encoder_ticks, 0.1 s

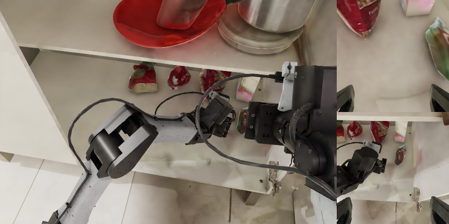R joints 10 65 101 -81 5 5, 239 -201 600, 72 5 -70, 6 -100 0, 81. L joints -42 130 86 -1 -20 -19, 464 -115 255, 73 -21 -65, -27 -96 1, 77. Camera -93 -54 1031, 58 11 -81, 18 -98 0
2167,2782,3193,1131,2103,2100,81,1569,3525,3032,2038,1825,1836,77

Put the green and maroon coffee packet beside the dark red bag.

2167,2782,3193,1131,2103,2100,82,1526,3559,3098,2006,1801,1813,76
